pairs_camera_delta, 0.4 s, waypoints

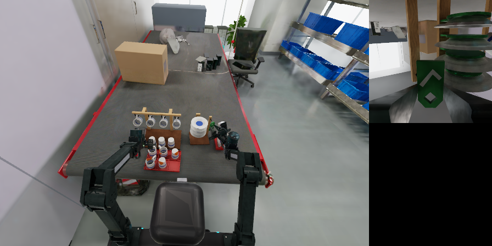R 195 27 1005, -49 -63 60, -87 32 -37, 37. L -252 126 923, 0 2 100, -100 -4 0, 58. Camera 930, 3 -69 -72

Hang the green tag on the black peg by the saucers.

R: position x=-2 y=-9 z=+7 rotation rx=+0.7 ry=-0.1 rz=-0.3 grip=-11 | L: position x=+1 y=+0 z=-14 rotation rx=-0.1 ry=+0.6 rz=+0.0 grip=+1
